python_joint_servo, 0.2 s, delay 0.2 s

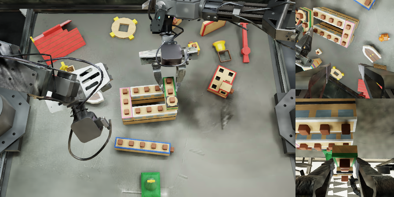R joints -26 32 -11 35 95 -124, 65 -46 117, -70 -8 -71, 10 -99 1, 31. L joints -15 -13 23 26 70 47, 17 131 217, 32 -29 -90, -34 86 -39, 47. Camera -267 12 839, 38 0 -92, 1 -100 0
right.servo_j([-0.447, 0.556, -0.197, 0.617, 1.663, -2.168])
right.gripper.move(0.031)
left.servo_j([-0.255, -0.229, 0.409, 0.453, 1.224, 0.829])
left.gripper.move(0.047)

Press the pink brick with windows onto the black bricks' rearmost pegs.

right.servo_j([-0.444, 0.559, -0.184, 0.610, 1.657, -2.188])
right.gripper.move(0.000)
left.servo_j([-0.278, -0.239, 0.426, 0.483, 1.221, 0.924])
left.gripper.move(0.048)
